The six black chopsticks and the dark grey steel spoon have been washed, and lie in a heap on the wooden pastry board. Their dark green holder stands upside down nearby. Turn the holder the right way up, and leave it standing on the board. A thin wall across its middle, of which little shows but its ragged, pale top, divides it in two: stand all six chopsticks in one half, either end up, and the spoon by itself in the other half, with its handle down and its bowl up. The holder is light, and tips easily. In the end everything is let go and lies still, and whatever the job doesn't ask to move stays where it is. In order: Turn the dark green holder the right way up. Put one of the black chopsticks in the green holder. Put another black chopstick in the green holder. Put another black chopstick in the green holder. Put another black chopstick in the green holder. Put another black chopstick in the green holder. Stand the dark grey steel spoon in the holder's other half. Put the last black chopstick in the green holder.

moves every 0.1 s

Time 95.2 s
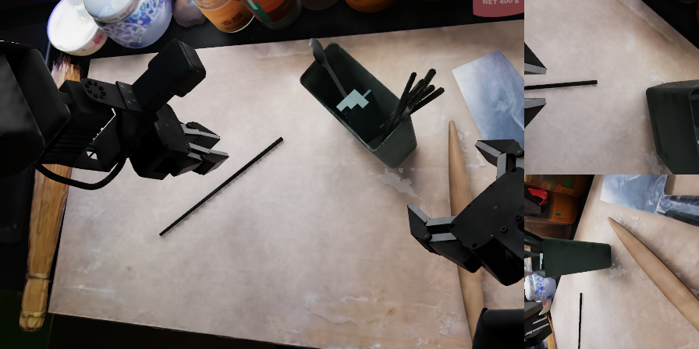C563 R489642287451564559423501436082e517603172 L417659307527595512547498412023e343592259

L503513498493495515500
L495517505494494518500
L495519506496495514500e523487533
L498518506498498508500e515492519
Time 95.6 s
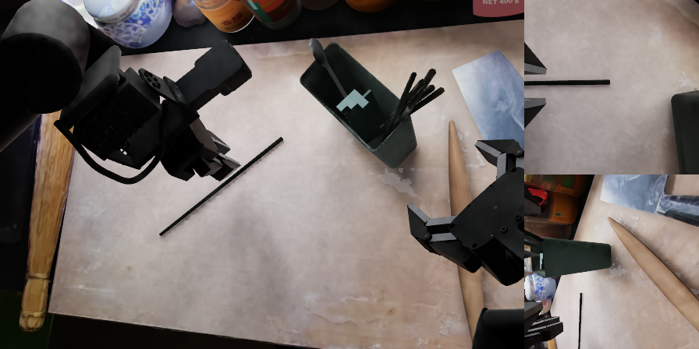C563 R489642287451564559423501436082e517603172 L417666306507600504554500416023e354589274

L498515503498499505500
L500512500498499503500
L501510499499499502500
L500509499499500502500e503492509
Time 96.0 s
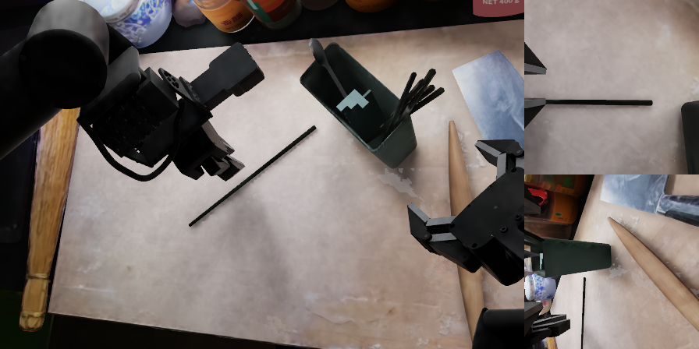C563 R489642287451564559423501436082e517603172 L417671306503600502555500416023e357588276

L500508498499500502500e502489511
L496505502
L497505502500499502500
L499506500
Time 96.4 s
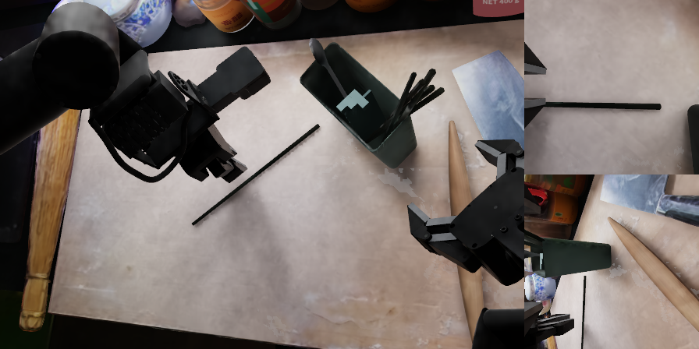C563 R489642287451564559423501436082e517603172 L416673307500600502555502417023e357586279

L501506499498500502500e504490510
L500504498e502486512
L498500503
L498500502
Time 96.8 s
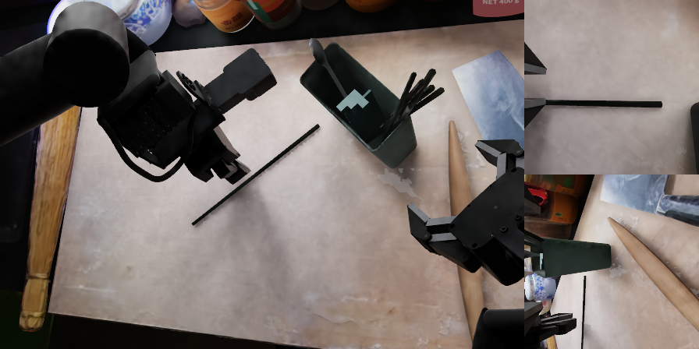C563 R489642287451564559423501436082e517603172 L417674306499600501555501417023e359583282

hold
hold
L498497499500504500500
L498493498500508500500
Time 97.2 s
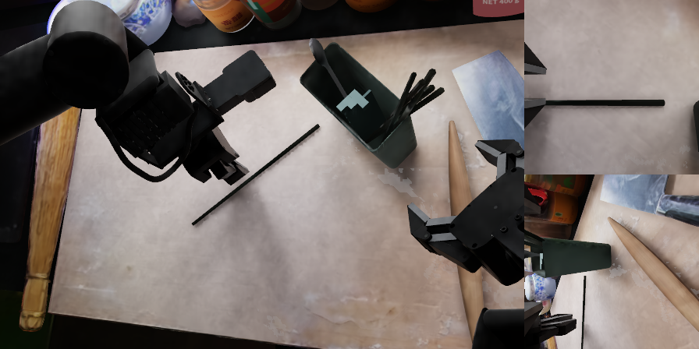C563 R489642287451564559423501436082e517603172 L416674306499600500552501415023e358582282

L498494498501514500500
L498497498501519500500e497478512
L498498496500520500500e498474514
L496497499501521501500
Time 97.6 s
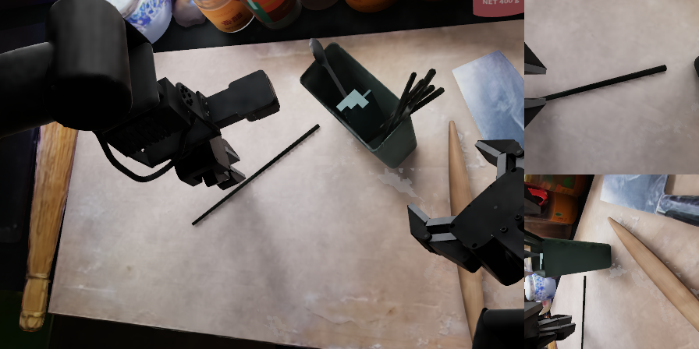C563 R489642287451564559423501436082e517603172 L416673305500600501529501404023e357575286

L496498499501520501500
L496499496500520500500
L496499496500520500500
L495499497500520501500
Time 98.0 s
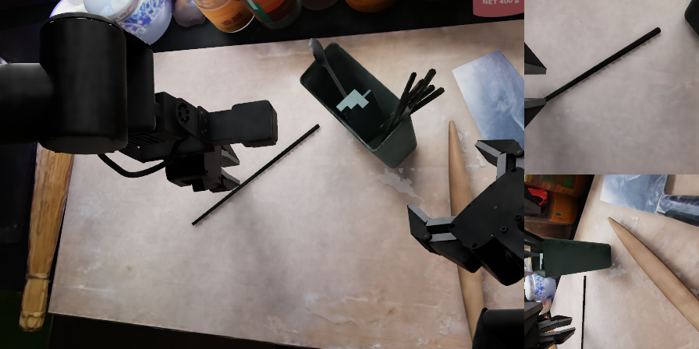C563 R489642287451564559423501436082e517603172 L414673303500600501500501400023e357567289

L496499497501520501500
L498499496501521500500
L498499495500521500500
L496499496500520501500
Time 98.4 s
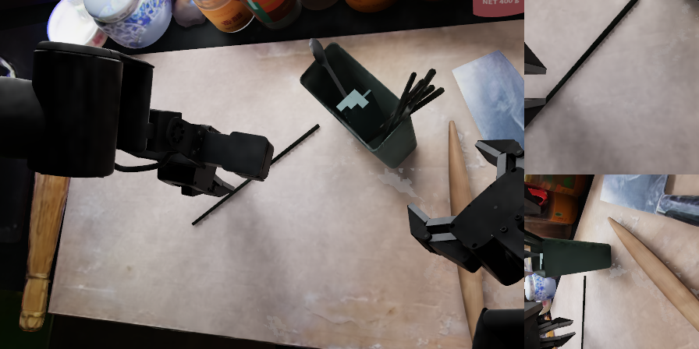C563 R489642287451564559423501436082e517603172 L413673302501600502471502404023e357560292

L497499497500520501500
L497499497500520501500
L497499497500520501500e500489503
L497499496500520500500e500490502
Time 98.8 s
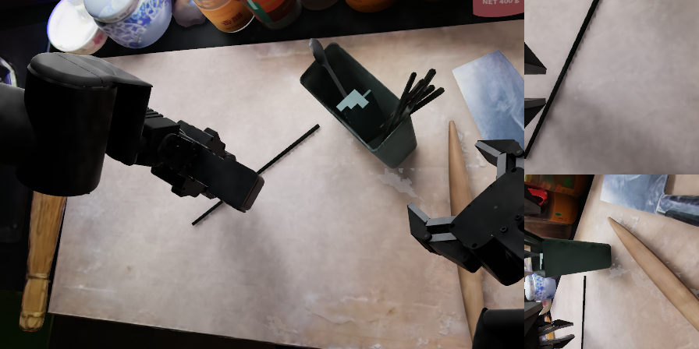C563 R489642287451564559423501436082e517603172 L412673302501600502444502417023e359555294

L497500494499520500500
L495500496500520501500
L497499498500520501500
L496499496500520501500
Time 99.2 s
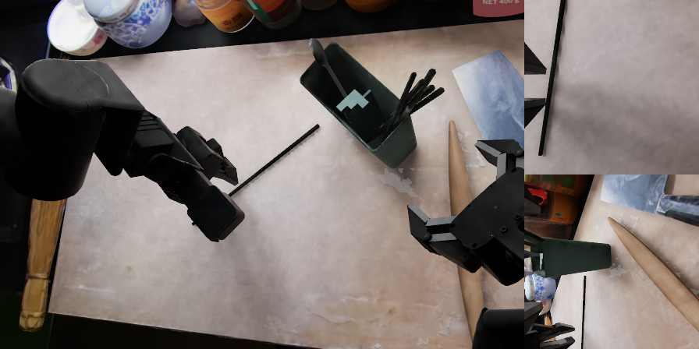C563 R489642287451564559423501436082e517603172 L411673300501600501423502436023e360550295

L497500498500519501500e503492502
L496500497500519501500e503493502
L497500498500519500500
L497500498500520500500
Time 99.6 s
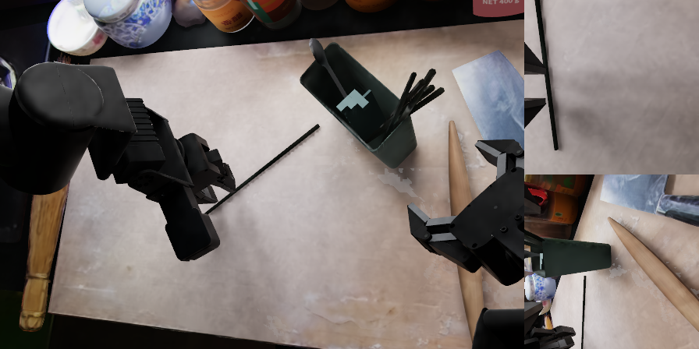C563 R489642287451564559423501436082e517603172 L410673299502600501408502461023e362547296

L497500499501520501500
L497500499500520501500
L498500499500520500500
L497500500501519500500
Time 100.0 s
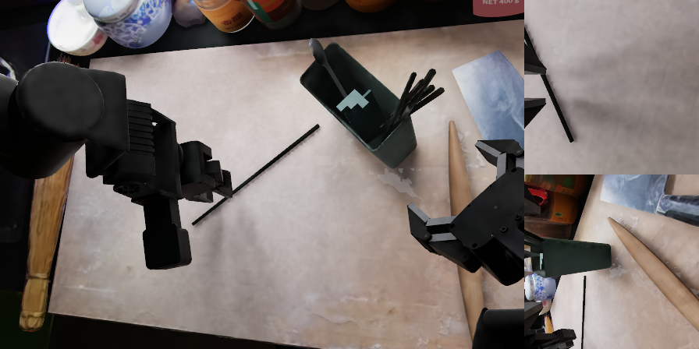C563 R489642287451564559423501436082e517603172 L409673298502600501401502489023e366543298

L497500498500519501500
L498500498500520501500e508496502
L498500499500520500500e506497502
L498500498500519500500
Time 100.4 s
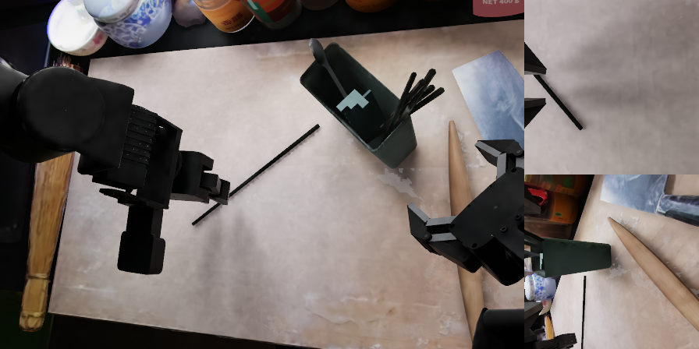C563 R489642287451564559423501436082e517603172 L409673297502600500402502518023e370541299

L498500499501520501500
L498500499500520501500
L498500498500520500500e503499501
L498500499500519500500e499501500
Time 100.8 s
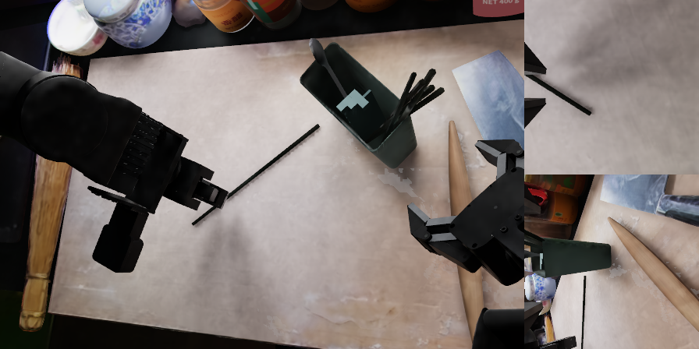C563 R489642287451564559423501436082e517603172 L408673297501600500411501546023e374539299

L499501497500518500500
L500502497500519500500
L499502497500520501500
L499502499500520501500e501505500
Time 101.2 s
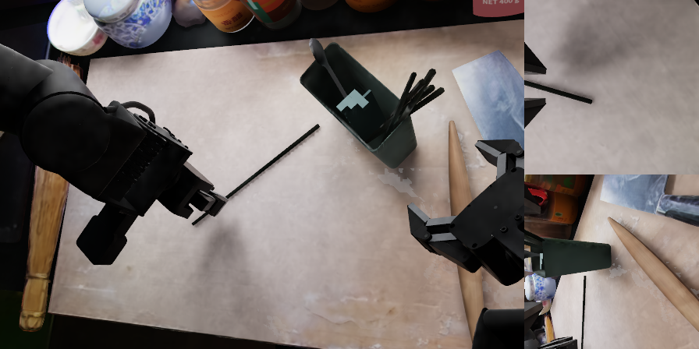C563 R489642287451564559423501436082e517603172 L408673296501600500428501570023e377539300

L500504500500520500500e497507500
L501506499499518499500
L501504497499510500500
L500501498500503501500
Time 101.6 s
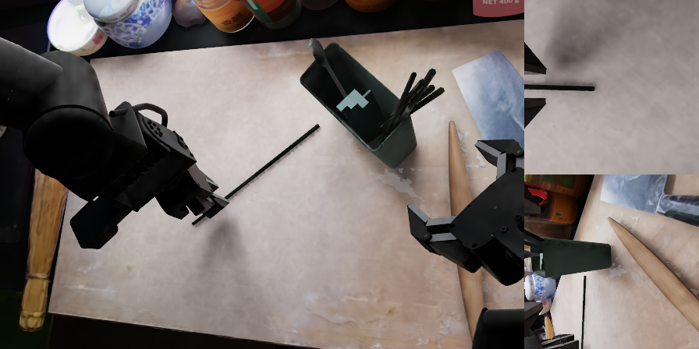C563 R489642287451564559423501436082e517603172 L408675297501600500443501582023e377540300

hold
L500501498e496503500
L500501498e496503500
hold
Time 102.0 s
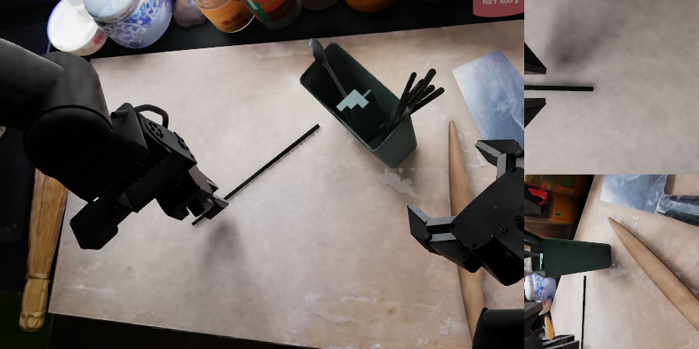C563 R489642287451564559423501436082e517603172 L408675296501600500444501583023e377541300

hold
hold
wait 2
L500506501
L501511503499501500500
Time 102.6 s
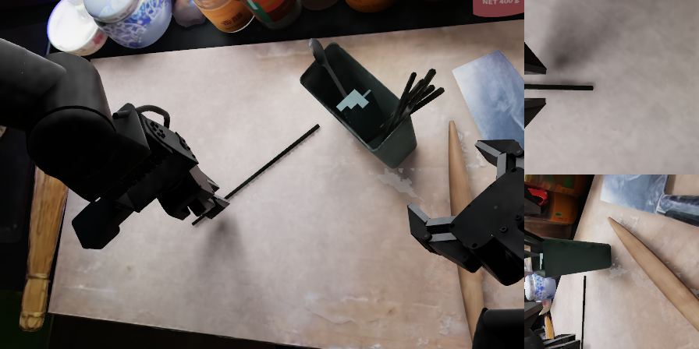C563 R489642287451564559423501436082e517603172 L408676297501600500444500583023e377542300

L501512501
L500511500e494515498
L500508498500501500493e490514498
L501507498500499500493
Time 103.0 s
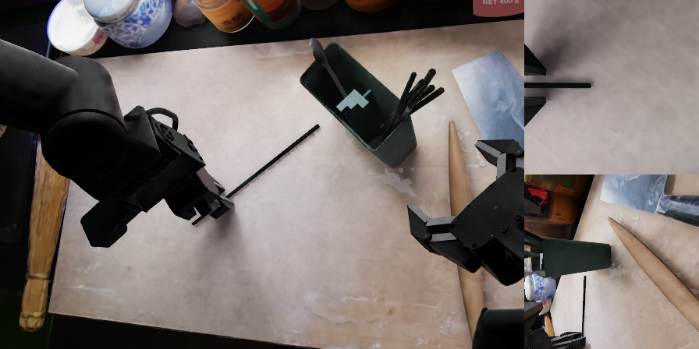C563 R489642287451564559423501436082e517603172 L408680297500600499445501583019e376547300

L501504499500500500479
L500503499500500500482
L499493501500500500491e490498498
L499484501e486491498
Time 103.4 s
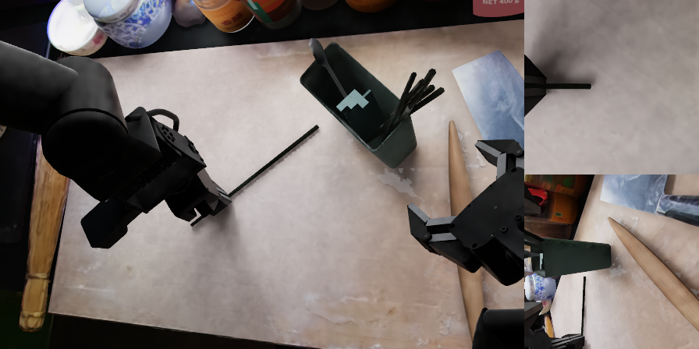C563 R489642287451564559423501436082e517603172 L408679296500600498445501584005e374547299

L501470500499497500500
L501461502499495502500
L502459505497490504496
L503461505495485505496
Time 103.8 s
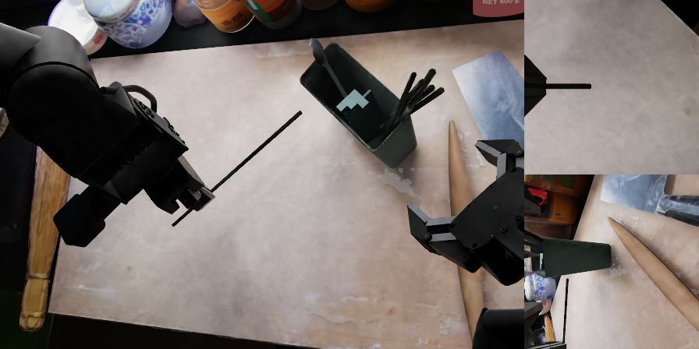C563 R489642287451564559423501436082e517603172 L408665295496600492435503576005e371538299

L503465506494484506496
L502468506494484506496
L502469506494485505496e499486498
L501469505493485505496e497488498
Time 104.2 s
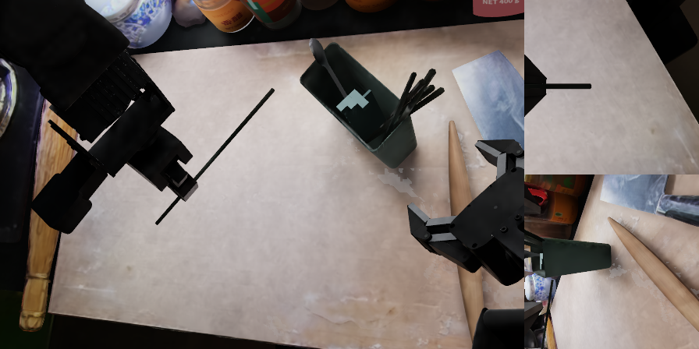C563 R489642287451564559423501436082e517603172 L408652295490597479419504558005e372531298

L502470505492484504496
L502470506493484503496
L501470506493484503496
L500470505492484503496
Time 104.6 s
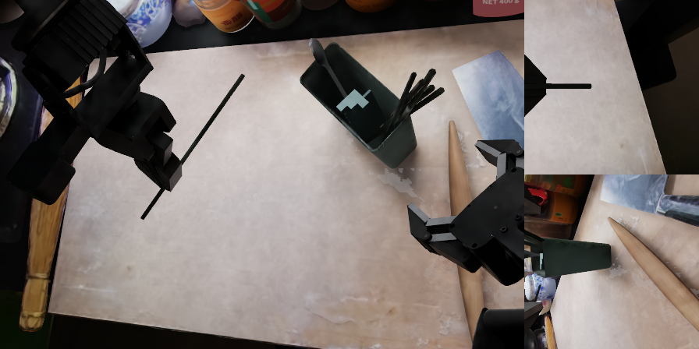C563 R489642287451564559423501436082e517603172 L409640295493593464407506536005e371526297

L500472505492484503496
L501473504492484503496
L502474504491484502496e493496497
L502475505491484501496e491498497
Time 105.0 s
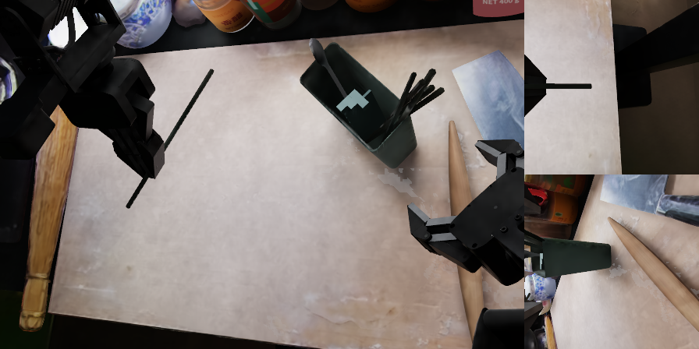C563 R489642287451564559423501436082e517603172 L410628295500587451401507512005e371523296

L504477504491484499496
L504477503491484500496
L505478504491483499496
L505480505492484499496
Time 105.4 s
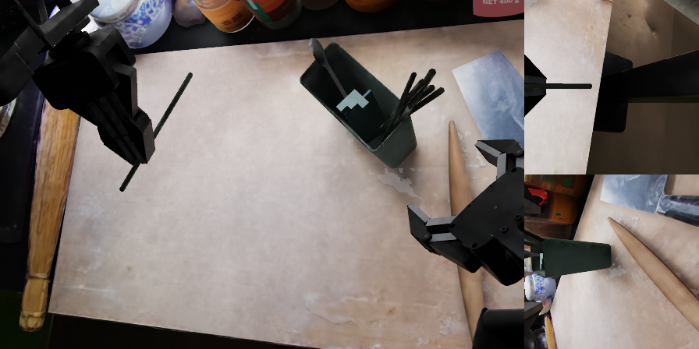C563 R489642287451564559423501436082e517603172 L413619296515579440401508486005e368522295

L506482505492484498496
L507482504491484497496e481502494
L507483504491484497496e477504493
L511484502491483496496
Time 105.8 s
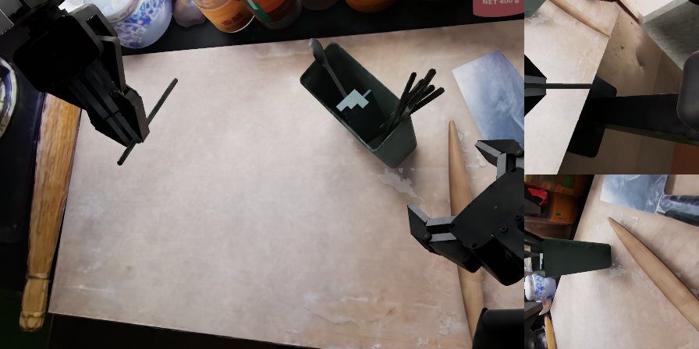C563 R489642287451564559423501436082e517603172 L417612298533570436408509462005e362522293

L513485502491483495496
L512485503492484495496
L512487504493484494496e477506491
L514488504493484494496e475508490
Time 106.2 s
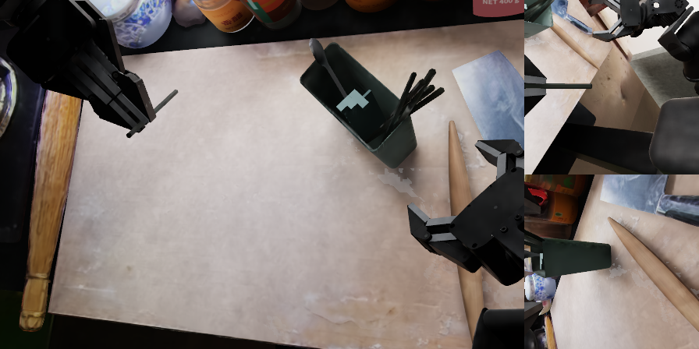C563 R489642287451564559423501436082e517603172 L423606299553560439420510440005e355523291

L516488504492483492496
L517489504493483492496
L517491504493484492496
L517491504493484492496
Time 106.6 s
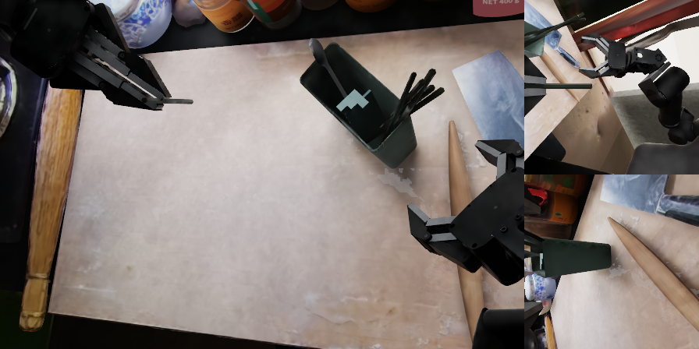C563 R489642287451564559423501436082e517603172 L429602301570548448436511424005e349525288

L517492504494484492496e482510491
L517493504495484492496e481511490
L518491504495483490496
L518491504495483490496
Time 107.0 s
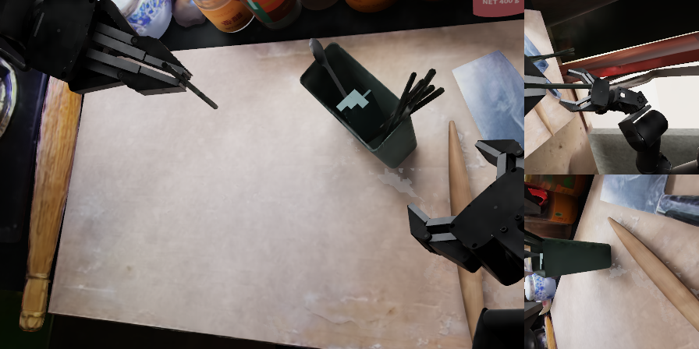C563 R489642287451564559423501436082e517603172 L438599304588534467461511409005e343529284

L510495501497491495496
L508496501498493495496
L511494504498490494496
L511495501498490494496
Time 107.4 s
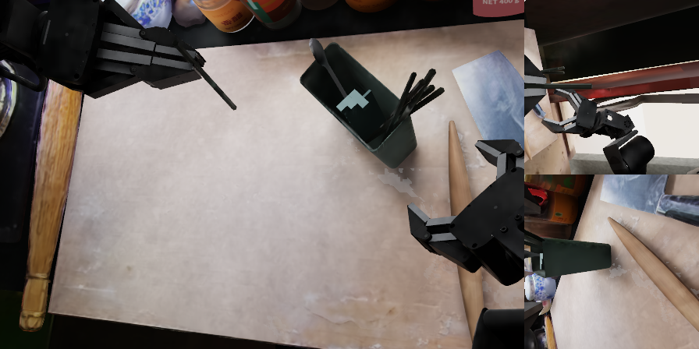C563 R489642287451564559423501436082e517603172 L442597306594526479475511404005e341531283

L506497499499495496496
L505497499499496497496
L506497502499495497496
L506497500499495497496e495507497
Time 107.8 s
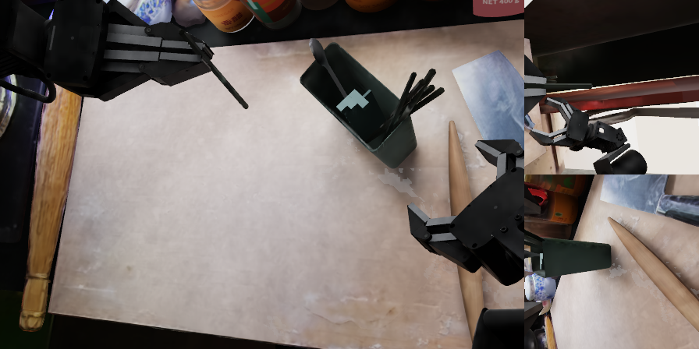C563 R489642287451564559423501436082e517603172 L445596306597521486483511402005e340533283

L505497500499496497496e494508496
L505497501499496497496
L505498501500495497496
L505498500500496497496
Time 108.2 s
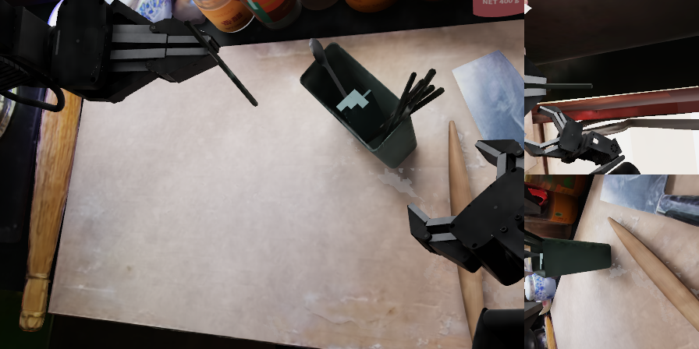C563 R489642287451564559423501436082e517603172 L447595307598518492490511401005e338535282

L502498499
hold
hold
hold
L513499497
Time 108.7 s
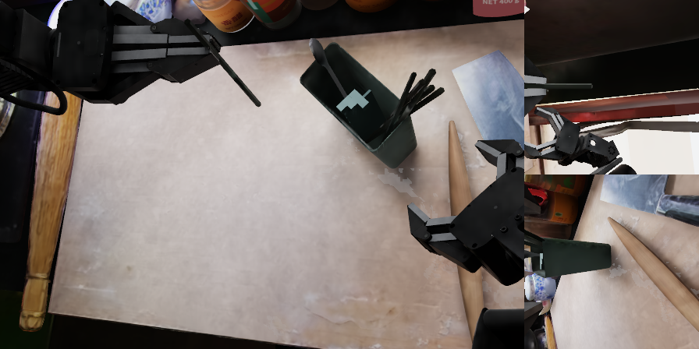C563 R489642287451564559423501436082e517603172 L448595307598516493491511401005e339535282

L525500496
L534500492
L537500492
L534500493e517508512
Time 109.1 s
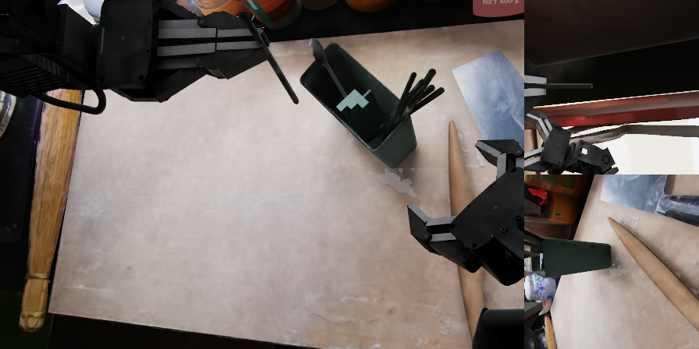C563 R489642287451564559423501436082e517603172 L460595305598516493491512401005e346536288

L534501493e516511511
L535500493
L534500492
L530510495
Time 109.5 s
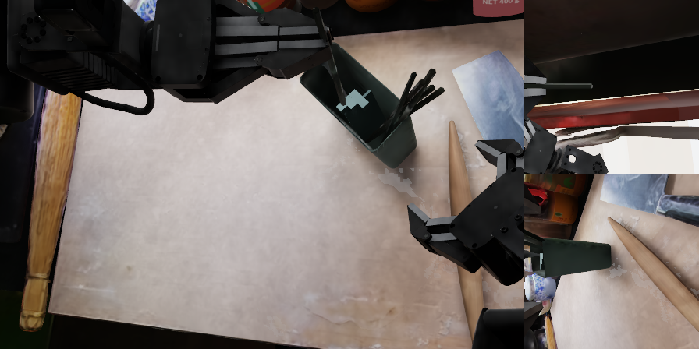C563 R489642287451564559423501436082e517603172 L473595303598516493491512401005e353539292

L529520498
L520518497e517521507
L508523498e508525502
L500531504
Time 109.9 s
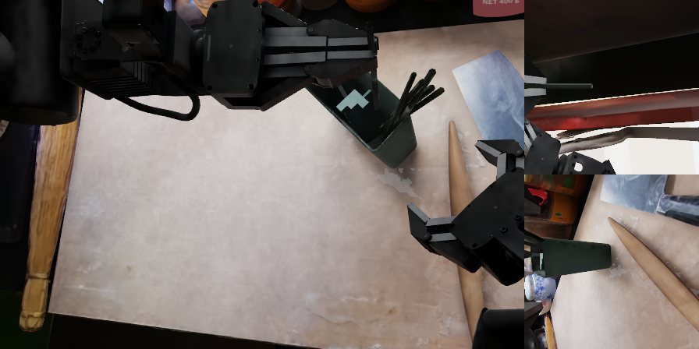C563 R489642287451564559423501436082e517603172 L479603303598516493491512401005e359547295

L499528503499500500496
L500528501
L499533503
L499526502
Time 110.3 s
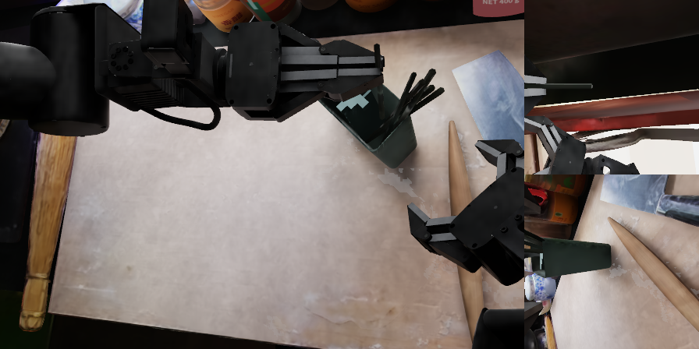C563 R489642287451564559423501436082e517603172 L479615305598516493491511401005e362556295

L499524501e502523495
L499524502e502525494
L498522503
L499518501
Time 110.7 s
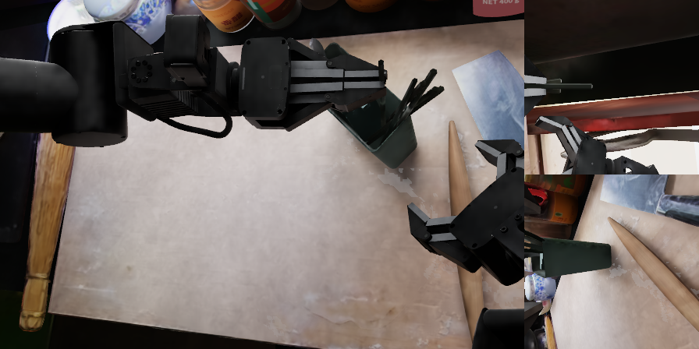C563 R489642287451564559423501436082e517603172 L478623306598516493491511401005e363564293

L500515501
L500515501
L500511500
L501508500
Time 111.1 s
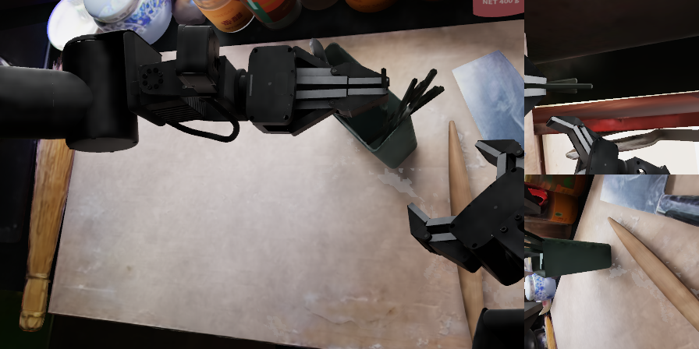C563 R489642287451564559423501436082e517603172 L478628306598516493491511401005e365567293

L501507500
L501506500
L500506500
L500505500
